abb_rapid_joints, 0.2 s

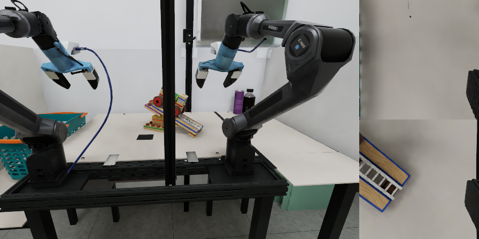R joints 14 41 -50 -5 63 9, 209 -254 237, 64 8 -76, 11 -99 -1, 94. L joints 2 43 -49 -9 60 12, 223 267 235, 65 -9 -75, -13 -99 0, 94. Camera -494 -54 318, 95 -8 -31, -9 -100 0
T_ROB_R: MoveAbsJ [13.5,41.1,-49.7,-5.2,62.5,8.6], vmax, fine, tool0;
T_ROB_R: g_MoveTo 94.3;
T_ROB_L: MoveAbsJ [1.7,42.7,-49.1,-9.2,60.2,12.2], vmax, fine, tool0;
T_ROB_L: g_MoveTo 94.2;

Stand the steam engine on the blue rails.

T_ROB_R: MoveAbsJ [14.8,40.5,-48.7,-7.9,61.0,11.9], vmax, fine, tool0;
T_ROB_R: g_MoveTo 95.6;
T_ROB_L: MoveAbsJ [3.3,41.5,-48.7,-9.2,60.4,12.1], vmax, fine, tool0;
T_ROB_L: g_MoveTo 95.6;
